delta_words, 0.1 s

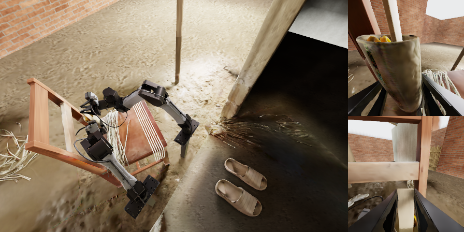R -519 748 526, -94 -5 -33, -33 -2 95, 34. L -508 906 528, -39 3 92, 92 -4 39, 63. Camera 966, 1 84 54, 100 -1 0

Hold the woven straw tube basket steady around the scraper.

R right 3 down 22 away 6 tipleft 2 close 11 L right 0 tipaway 0 close 3
